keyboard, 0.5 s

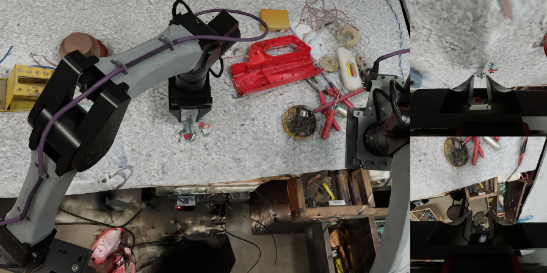R 368 668 223, 16 93 32, 99 -15 -7, 39. L 65 806 355, 3 100 4, 100 -3 5, 31. Camera 843, 12 93 35, 99 -13 0

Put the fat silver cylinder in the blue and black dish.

R> d1 w1 L> d2 f18 w1 k2 j1 x1
